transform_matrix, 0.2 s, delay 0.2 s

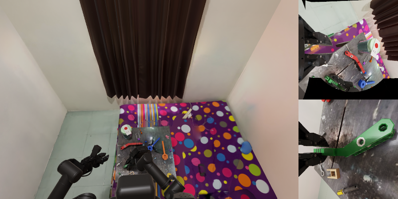R 353 100 31, -17 48 -86, -94 -33 0, 16. L 390 258 156, 56 -32 -76, -50 -86 0, 24. Camera -40 -46 1335, 65 -2 -76, 0 -100 2
right matrix: 0.285 -0.944 -0.168 0.353 -0.813 -0.331 0.479 0.100 -0.508 0.000 -0.862 0.031; gripper: 0.016
left matrix: 0.660 -0.502 0.559 0.390 -0.383 -0.865 -0.325 0.258 0.646 0.001 -0.763 0.156; gripper: 0.024

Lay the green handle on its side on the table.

right matrix: 0.278 -0.946 -0.164 0.354 -0.820 -0.323 0.473 0.099 -0.501 0.002 -0.866 0.029; gripper: 0.029
left matrix: 0.662 -0.503 0.555 0.389 -0.385 -0.864 -0.324 0.258 0.643 0.001 -0.766 0.155
